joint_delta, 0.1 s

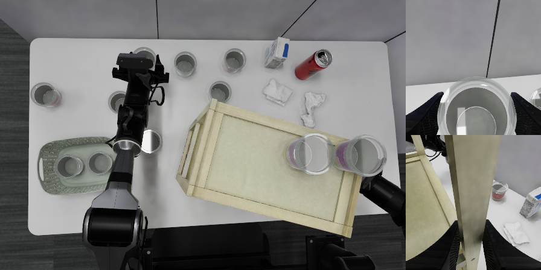R joints -1 69 -43 75 42 -96, 321 -168 274, 63 65 -42, 72 -69 0, 21. L joints -5 122 -84 -1 -3 5, 588 254 130, 83 -7 -55, -9 -100 0, 64. Camera 307 189 935, 8 -11 -99, -2 -99 11

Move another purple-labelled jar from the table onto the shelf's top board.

R500500500500500500495 L485384479573656413489
